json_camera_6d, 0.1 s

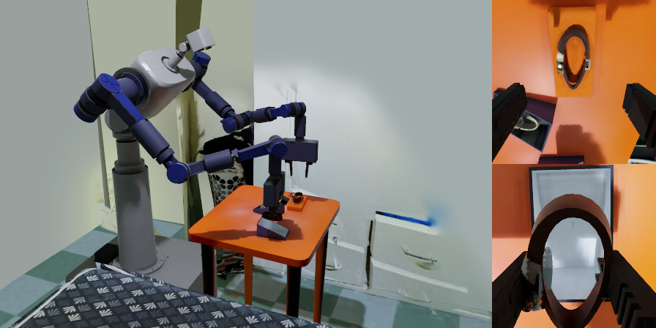R 104 188 1736, 0 94 34, -31 33 -89, 37. L 226 41 1967, 1 94 33, 95 9 -31, 58. Camera 858, 0 -94 -34
{"right": {"position": [0.104, 0.188, 1.736], "rotation": [0.951, 0.110, -0.290, -0.310, 0.326, -0.893], "gripper": 0.037}, "left": {"position": [0.226, 0.041, 1.967], "rotation": [0.319, -0.314, 0.894, 0.948, 0.092, -0.306], "gripper": 0.058}}

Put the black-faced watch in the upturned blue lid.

{"right": {"position": [0.107, 0.193, 1.737], "rotation": [0.951, 0.109, -0.290, -0.310, 0.326, -0.893], "gripper": 0.026}, "left": {"position": [0.226, 0.041, 1.967], "rotation": [0.320, -0.315, 0.894, 0.947, 0.091, -0.307], "gripper": 0.058}}
